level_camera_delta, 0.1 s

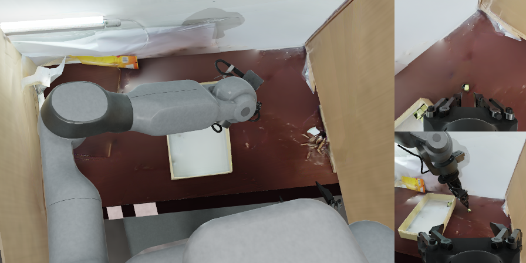R 228 1118 57, -32 51 80, 93 2 36, 89. L 137 1292 311, 22 94 27, 79 0 -62, 24. Camera 1340, 0 99 17, 100 0 0

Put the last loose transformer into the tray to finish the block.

R500500500 L499500502500500500501
